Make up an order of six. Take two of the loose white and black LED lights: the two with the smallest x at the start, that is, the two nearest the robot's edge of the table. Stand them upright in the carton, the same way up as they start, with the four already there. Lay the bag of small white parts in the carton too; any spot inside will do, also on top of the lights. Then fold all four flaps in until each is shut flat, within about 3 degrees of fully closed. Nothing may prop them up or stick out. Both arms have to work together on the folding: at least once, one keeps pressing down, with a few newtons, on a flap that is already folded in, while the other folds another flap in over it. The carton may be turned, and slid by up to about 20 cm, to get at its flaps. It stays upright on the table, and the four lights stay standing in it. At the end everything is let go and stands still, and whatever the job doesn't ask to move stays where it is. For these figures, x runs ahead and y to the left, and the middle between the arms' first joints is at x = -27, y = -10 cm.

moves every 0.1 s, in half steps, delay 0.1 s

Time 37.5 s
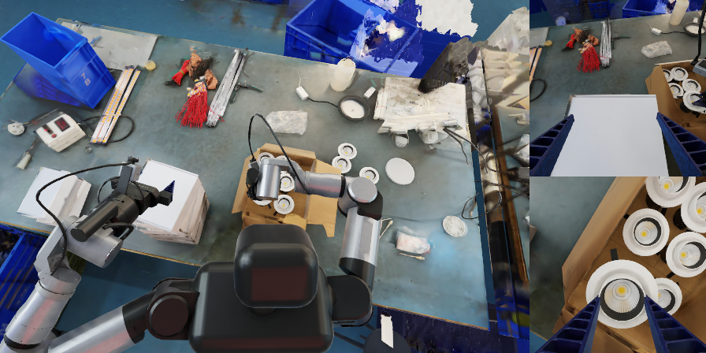C567 R503761341491597523592499540052e570687312 L424691330522557580595505470104e385665217

R500552498
R500550498
R500548498
R500528500
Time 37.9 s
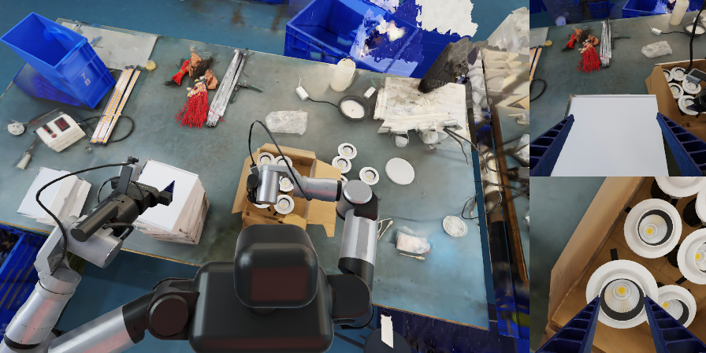C567 R503772341491597523592499540052e570692312 L424691330522557580595505470104e385665217

R500522500
R498524502
R502526498
R500522500
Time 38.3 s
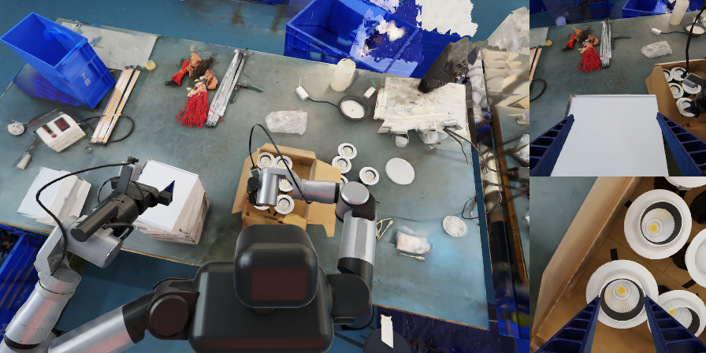C567 R503777341491597523592499539052e569695311 L424691330522557580595505470104e385665217

R498518500
R500516500
R500508500
R500508500
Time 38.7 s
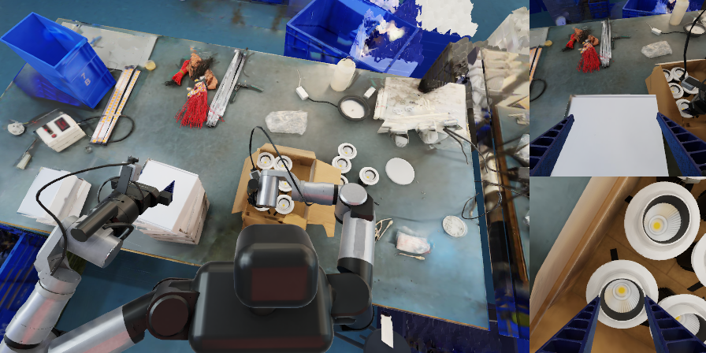C567 R503781341491597523592499539052e569697311 L424691330522557580595505470104e385665217

R498510500
R498514500
R498510500
R500504500500500500517e502512496
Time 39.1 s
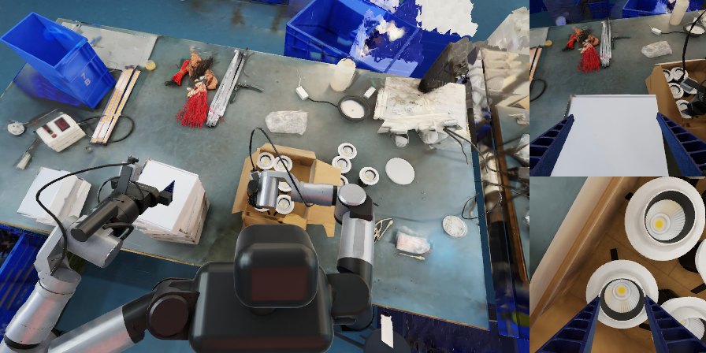C567 R503783341491597523592499539052e569698311 L424691330522557580595505470104e385665217

R500504500500500500517e502510496
R500504500500500502513
hold
hold
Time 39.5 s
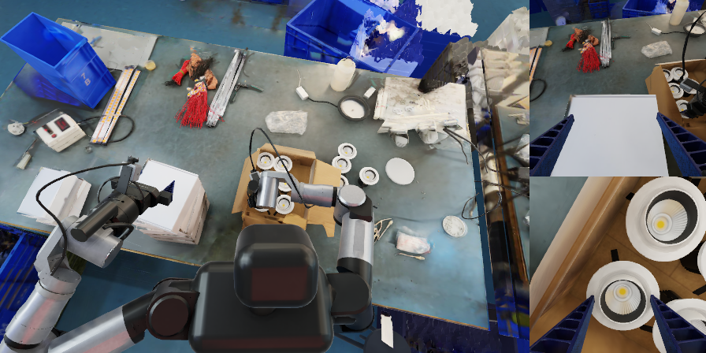C567 R502783341490597523592500539067e569699310 L424691330522557580595505470104e385665217

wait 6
R500480498
R500458498
R502462494490512499518
R507478486482524497518
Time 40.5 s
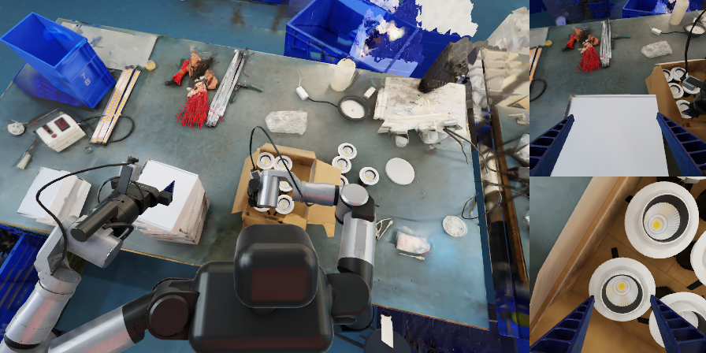C567 R503779340491597521592500538071e569698311 L424691330522557580595505470104e385665217

R511492485480530497510
R509496484478530499500
R511498483478530499500
R511500481478530497500
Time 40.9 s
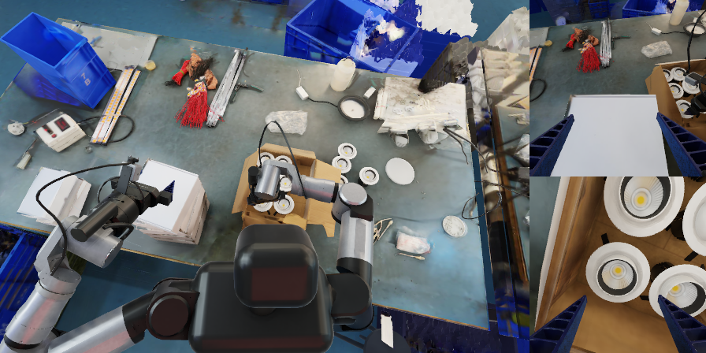C567 R506777337496600507598503518085e567697311 L424691330522557580595505470104e385665217

R511500479478530497500
R509500480476530497500
R509500482476530497500
R509502482478530497500
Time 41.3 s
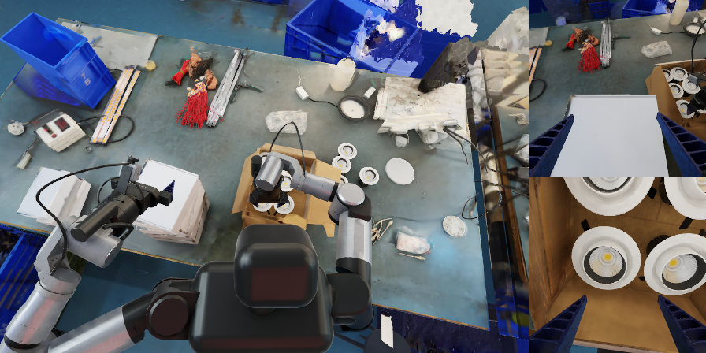C567 R508777332498600491600502496085e566698311 L424691330522557580595505470104e385665217

R507504478482524499500
R503506474486516499500
R498508470494508500500
R494510470
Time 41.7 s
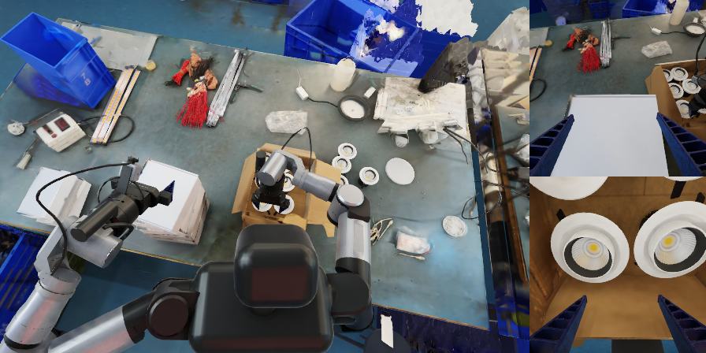C567 R510778327497598480598499481085e566700311 L424691330522557580595505470104e385665217

R495506474
R495502478
R497500480
R497500480
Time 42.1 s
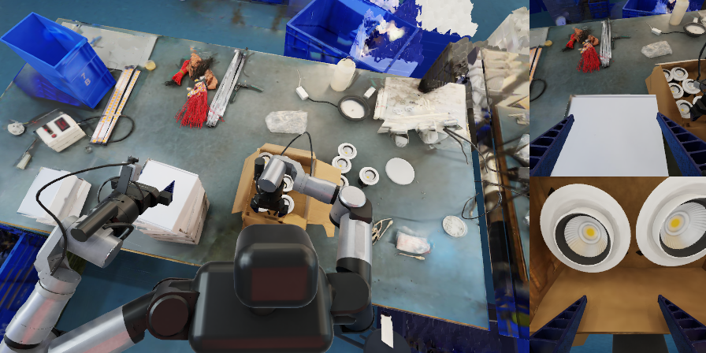C567 R509779322496598480598500481085e568701310 L424691330522557580595505470104e385665217

R497500480
R495500476
R495502478e498492502
R495502476e498492502
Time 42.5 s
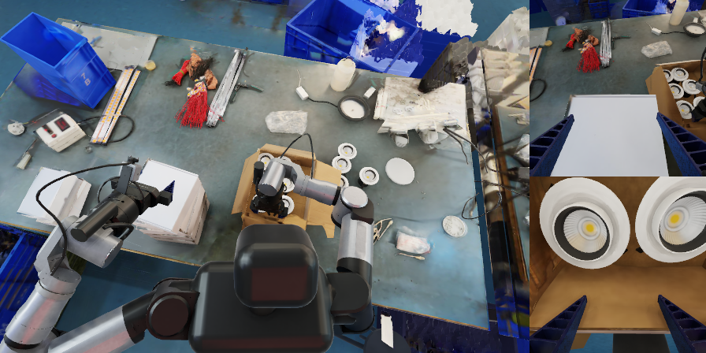C567 R508779321496598482598500480085e569701310 L424691330522557580595505470104e385665217

R497502474
R495502472
R495502472
R494502470
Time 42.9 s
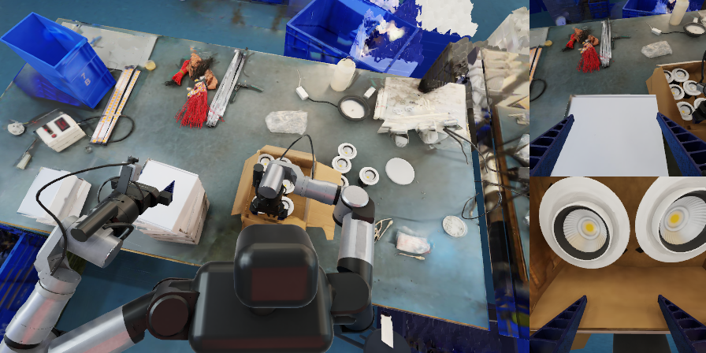C567 R508779319496598482598500480085e570700310 L424691330522557580595505470104e385665217

R494502470
R497502476
R497502482
R497502484
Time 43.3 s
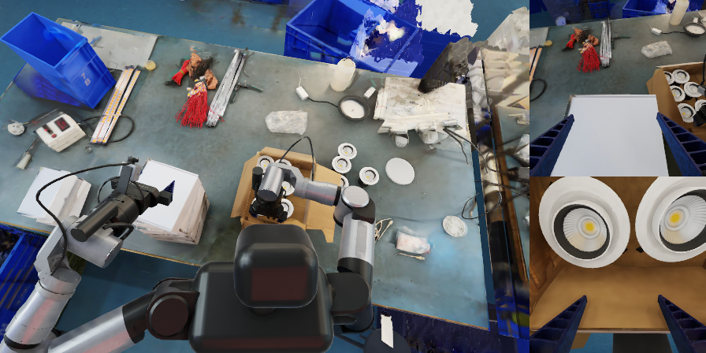C567 R507779317496598482598500480085e570700310 L424691330522557580595505470104e385665217

R497502484
R497502484
R497502484
R497502484
R497502484
R497502484
R497502484
R497502484
R497502484
R497502484
R500492502
R505480520
R507458528502500498500
R507442528510502497500
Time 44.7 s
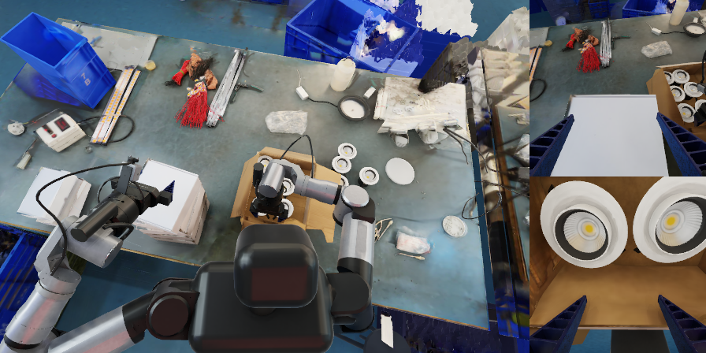C567 R508776319497598480598499481085e570699310 L424691330522557580595505470104e385665217

R509434518514502497500
R512432507516500497500
R526440501514504497518
R542448498512508497518
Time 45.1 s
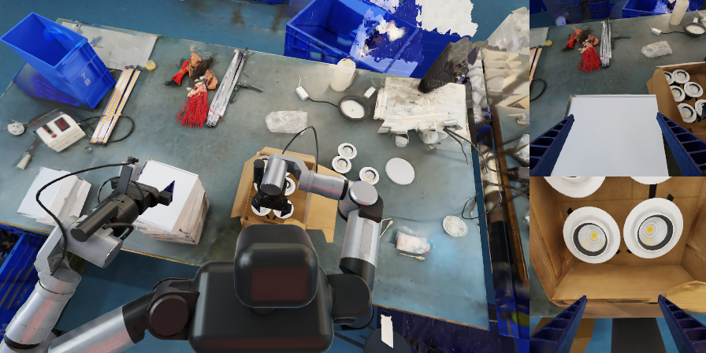C567 R512764322499599490598499478089e574691311 L424691330522557580595505470104e385665217

R556470495510512497509e557460487
R562486491508514498500e561464481
R568496489504514496500
R565498487504514498500
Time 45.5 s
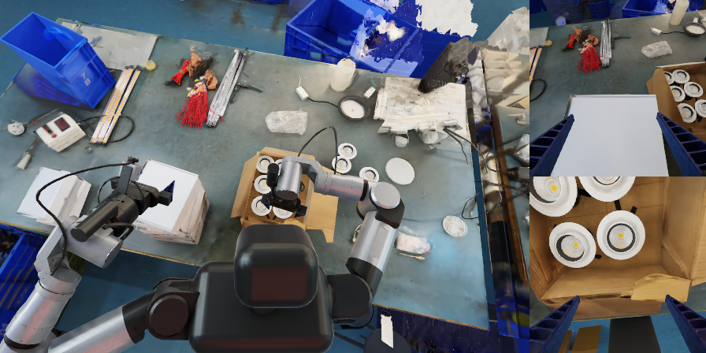C567 R524758321500600497595499469102e586684308 L424691330522557580595505470104e385665217

R566500489504516498500
R566500489504516498500
R566500489504516498500
R566500489504516498500
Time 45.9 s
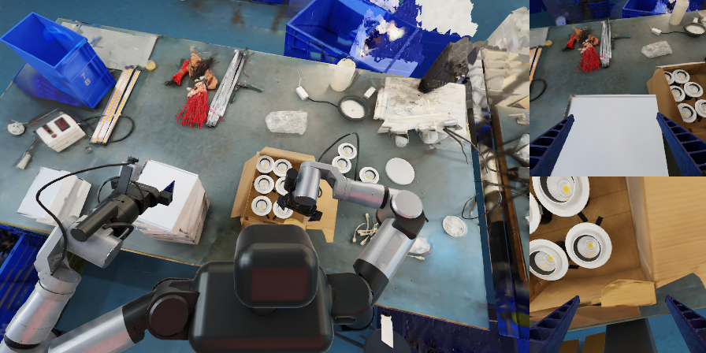C567 R538758319502600499591498458102e598681301 L424691330522557580595505470104e385665217

R566500491504516498500
R566500491504516498500
R566500489504516498500
R566500489504516498500
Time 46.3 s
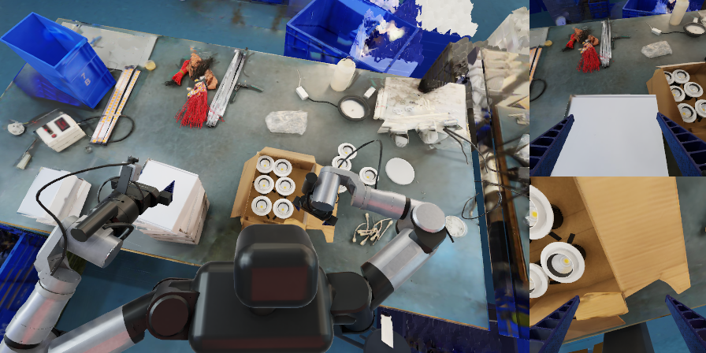C567 R552758317504600502585498448102e609678291 L424691330522557580595505470104e385665217

R566502489504516498500
R566502491504516498500
R566504491504516498500
R566504491504516498500
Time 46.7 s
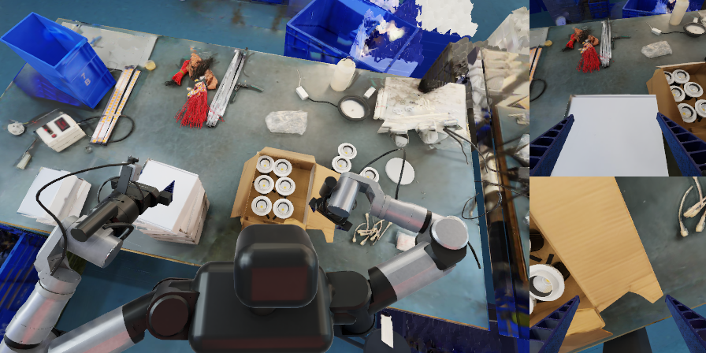C567 R566759315506600504578498438102e616673280 L424691330522557580595505470104e385665217

R568506489502514498500
R568508489502514496500
R568508489502516496500
R566508489502516498500
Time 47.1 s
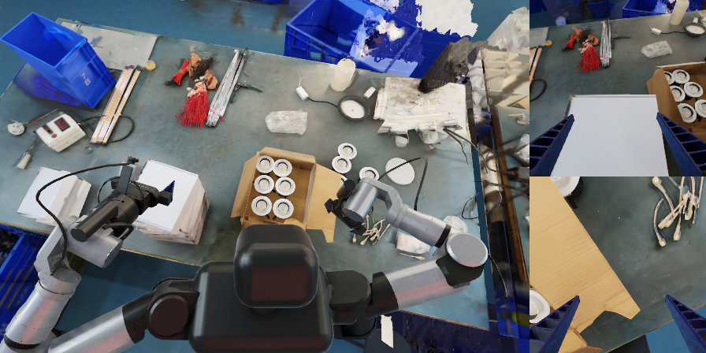C567 R580760313508599506571498430102e621667269 L424691330522557580595505470104e385665217

R568510489502516498500
R569512488502516498500
R569514488502516498500
R568514489502516498500
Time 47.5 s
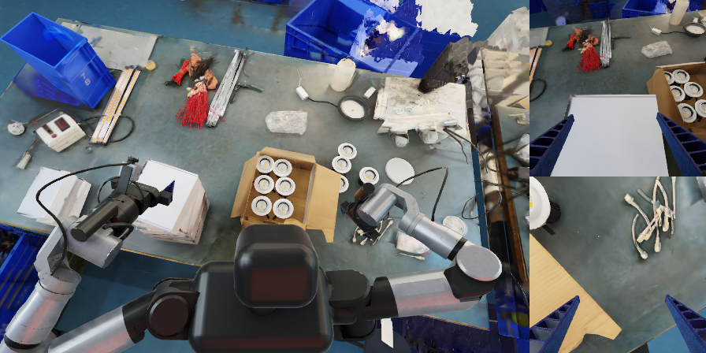C567 R594762311510599507563499423102e622662260 L424691330522557580595505470104e385665217

R568514489500516498500
R568514489500516498500
R568516489502516498500
R567518487500516498500
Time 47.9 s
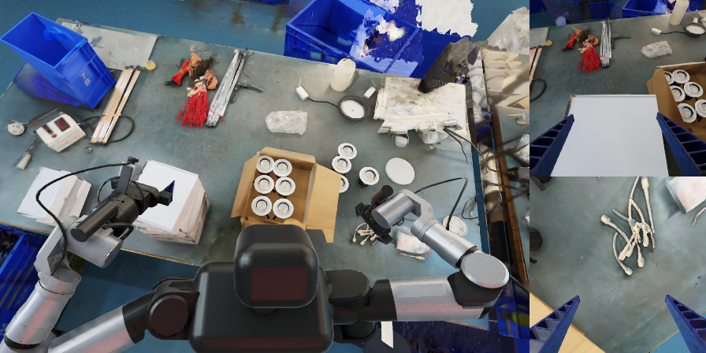C567 R608765309512599507555499416102e622659255 L424691330522557580595505470104e385665217

R567518487500516498500
R568518491502516498500
R569520488500516498500
R569520488500516498500
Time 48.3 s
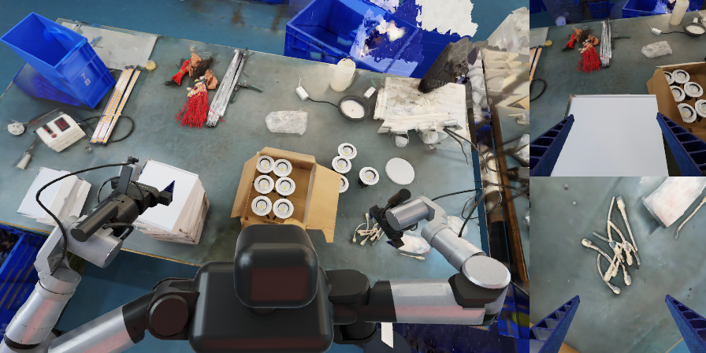C567 R622769307514599506546499411102e622657252 L424691330522557580595505470104e385665217

R568520491500514498500
R566522489500514498500
R566522489500516498500
R566522489500516498500
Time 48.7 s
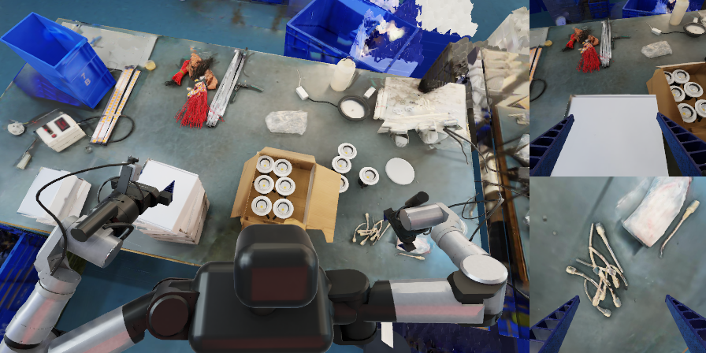C567 R636773305516599505536499407102e623659253 L424691330522557580595505470104e385665217

R566522491502514498500
R566522491500514498500
R566522489500514498500
R562520491500514498500
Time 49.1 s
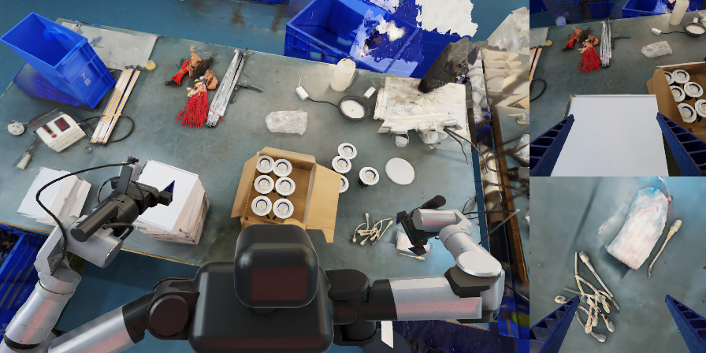C567 R649777303518598504527499404102e623662254 L424691330522557580595505470104e385665217

R540512492500510498500
R532510496500508500500
R532512496500508500500
R534512494500508498500
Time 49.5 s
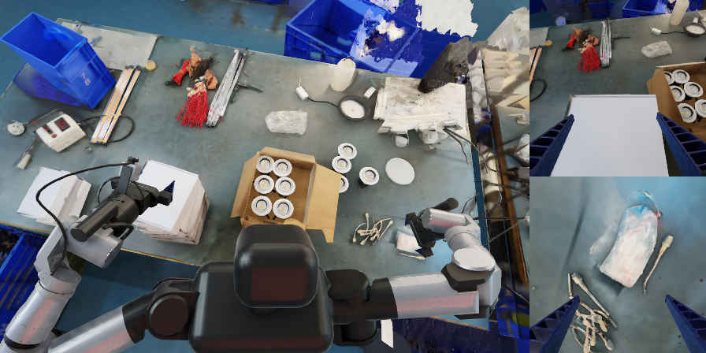C567 R658780302519598503521499402102e624665256 L424691330522557580595505470104e385665217

R526510495
R516508497500504500500
R514506497
R510506499500504500500
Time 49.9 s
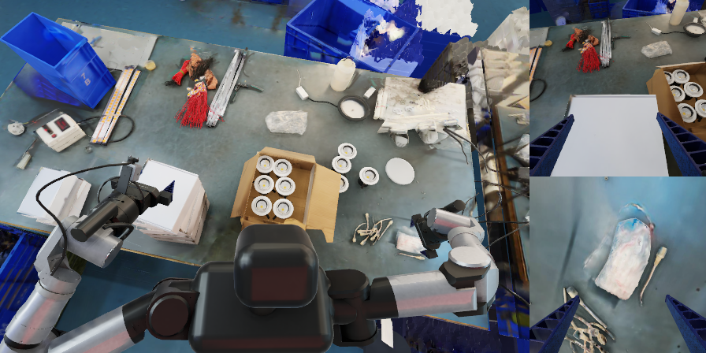C567 R663781301519598503518499402102e624668258 L424691330522557580595505470104e385665217

R512506497
R510506497500504500500
R512506497
R512506497e504516496
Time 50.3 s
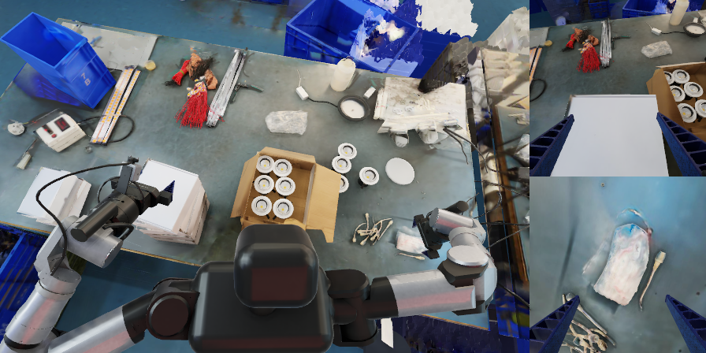C567 R665782300520598502515499401102e624669258 L424691330522557580595505470104e385665217

R506504498e504512494
hold
hold
hold
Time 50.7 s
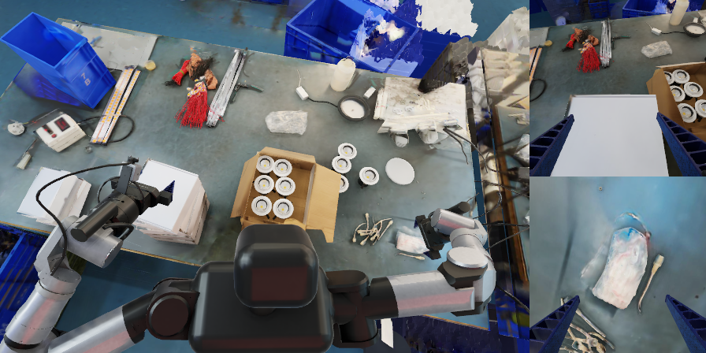C567 R667782300520598502515499401102e625671258 L424691330522557580595505470104e385665217

hold
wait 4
R502510500500514500482
R504520500500526500482
R504526504500532500491
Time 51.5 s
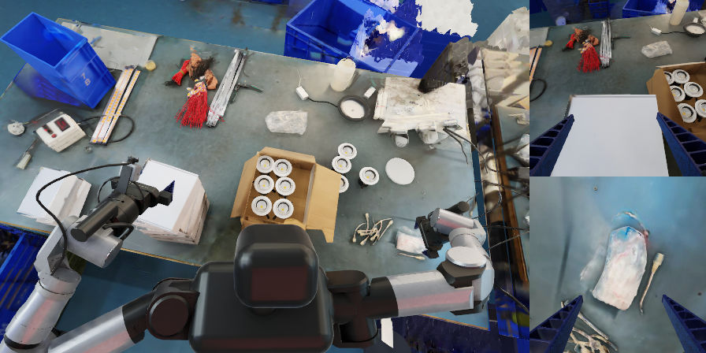C567 R667784300520598501508499400090e625673259 L424691330522557580595505470104e385665217

R506526502500536500500
R506528502500534500500
R508530502500532500500
R508532502500520500500
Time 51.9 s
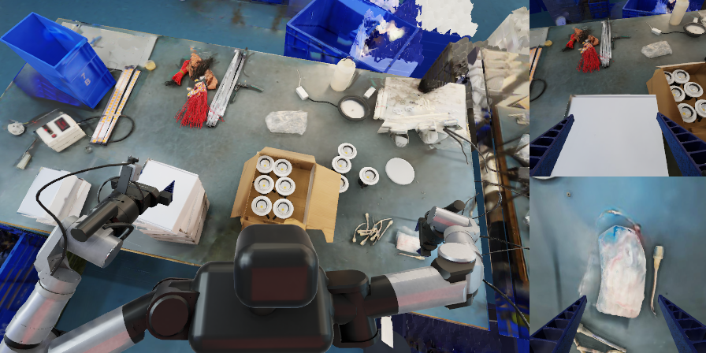C567 R668790300519598495482499402085e624679262 L424691330522557580595505470104e385665217

R508530500500508500500
R506518498
R506516498
R506518500
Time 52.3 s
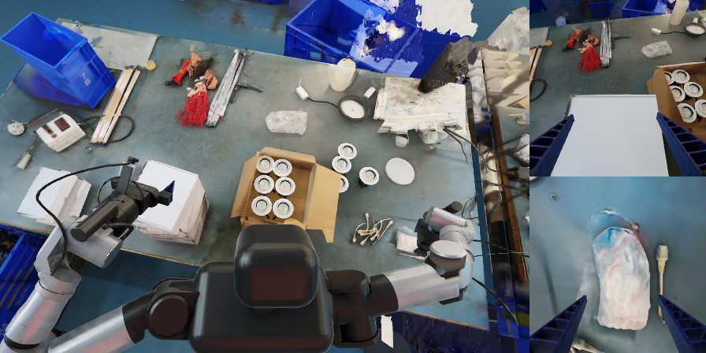C567 R669795300519598494476499403085e623685264 L424691330522557580595505470104e385665217

R502520498
R504510500
R502508500
R502510502
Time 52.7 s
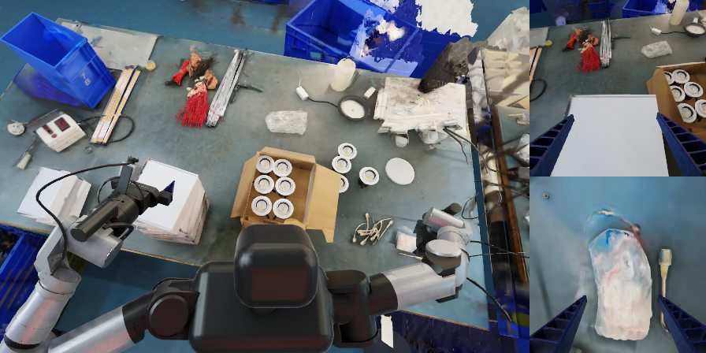C567 R670798300519598494476499403085e623689265 L424691330522557580595505470104e385665217

R502514500
R504514500
R504510500
R502504502502502500460
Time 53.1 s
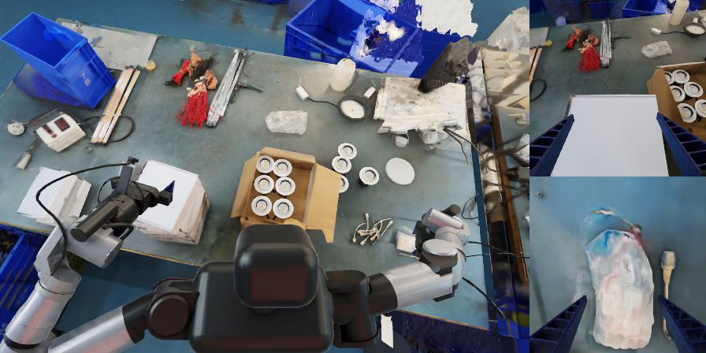C567 R670801299519598494476498403085e622691266 L424691330522557580595505470104e385665217

R500500502502500500460
R500500502500500498460
R500500502500500500460
R500500502500500500460
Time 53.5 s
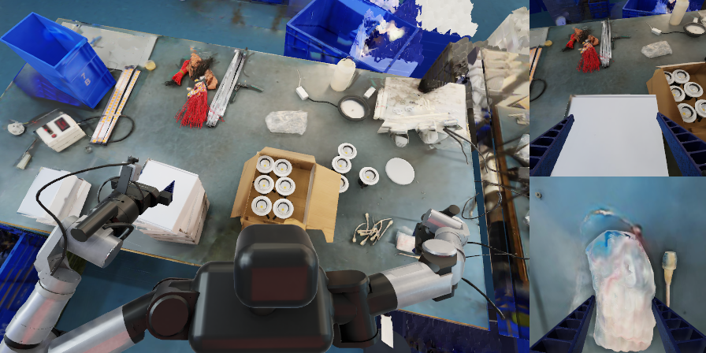C567 R670802300519598494475499403066e622691266 L424691330522557580595505470104e385665217

R500498500500500500460
hold
hold
hold
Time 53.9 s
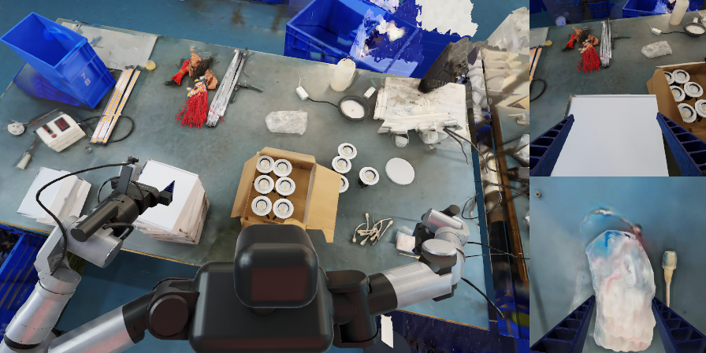C567 R670802300519598494475499403066e622691266 L424691330522557580595505470104e385665217

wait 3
R502480502
R502460502
R496448504
R488446503500496500490
R472450507500490500490
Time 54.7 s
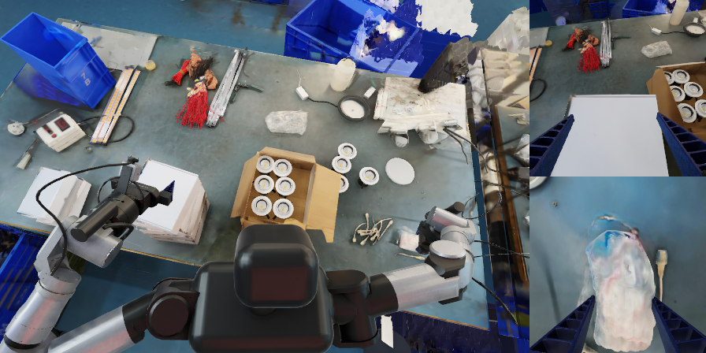C567 R670793300519598494475499403066e624684264 L424691330522557580595505470104e385665217

R459452512500486500490
R443460519500482502490
R439466521500482502490
R437468521500480502490
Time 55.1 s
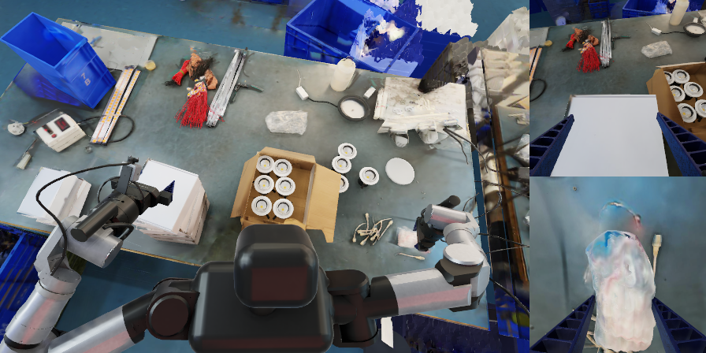C567 R662784302520598496485499401065e624672260 L424691330522557580595505470104e385665217

R437466523500480500490
R439466523500480500490
R437466523502480502490
R439466521502480502490
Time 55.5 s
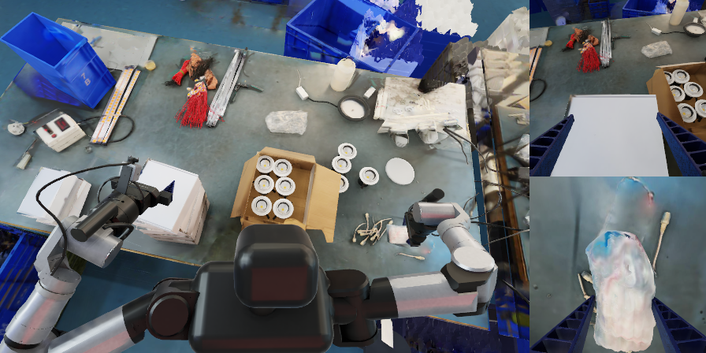C567 R649777306520598499499499400065e624666258 L424691330522557580595505470104e385665217

R439466521500480500490
R439466523500480500490
R437466523502480500490
R437470523502480500490
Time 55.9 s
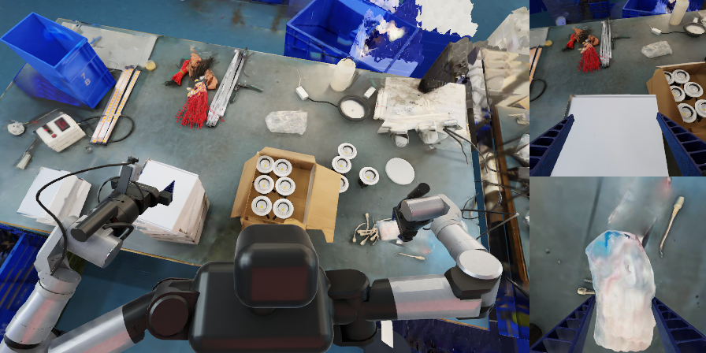C567 R637770310520598502514499401065e623662256 L424691330522557580595505470104e385665217

R435472523500478502490
R437474523500480500490
R435476525500480500490
R431480526500478502490
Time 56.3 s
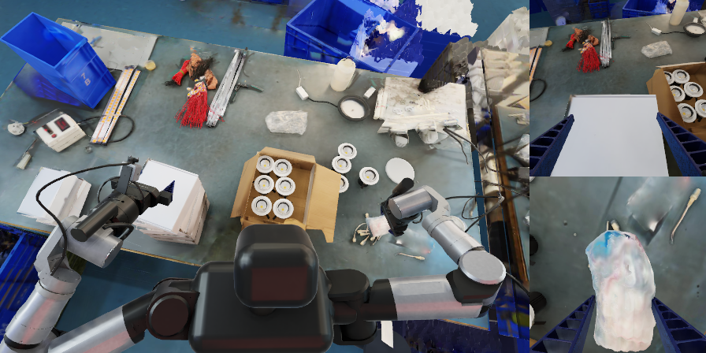C567 R624764314520598504528499404065e623660256 L424691330522557580595505470104e385665217

R433480525502478500490
R433482523502478500490
R429486526502478502490
R431488526500478500490
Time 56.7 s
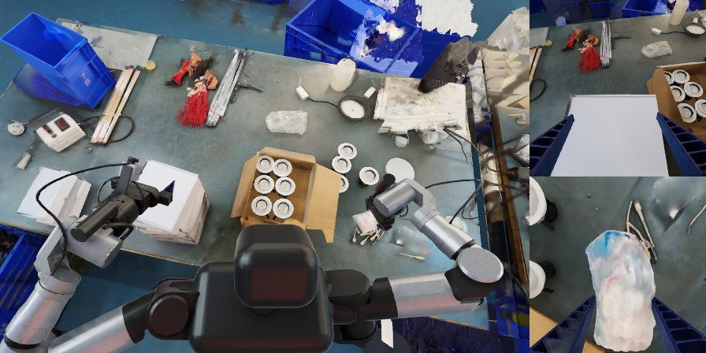C567 R611761318518598507542499409065e623663260 L424691330522557580595505470104e385665217

R431490526500478500490
R429492526502478502490
R431492524502478500490
R431496524502476500490e492546540
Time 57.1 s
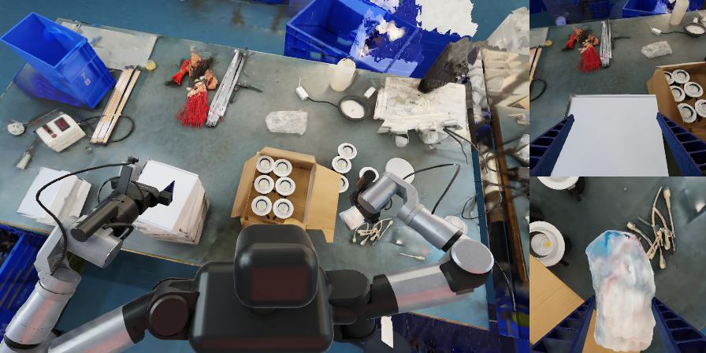C567 R597759323517598510556499417065e622668267 L424691330522557580595505470104e385665217

R429498526502476500490e490550543
R431500522500478502490
R431498524500478502490
R431498526500478500490
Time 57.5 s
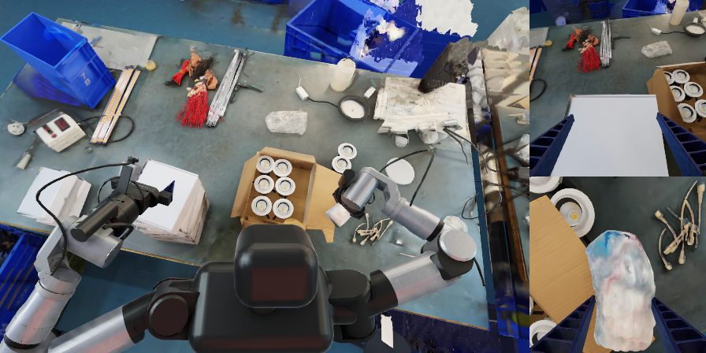C567 R582759327515598513569499428065e619676276 L424691330522557580595505470104e385665217

R431500526500478500490
R433500523502478500490
R435500523502478500490
R433500523500476500490
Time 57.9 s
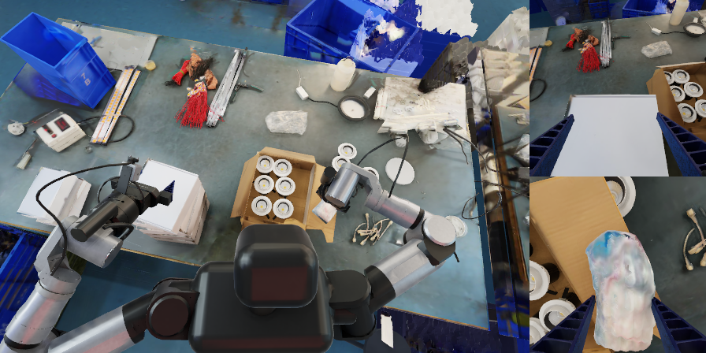C567 R568759332512598515580499440065e613682286 L424691330522557580595505470104e385665217

R433500523500478500490
R433500523500478500490
R433500523500478500490
R433500523502478500490
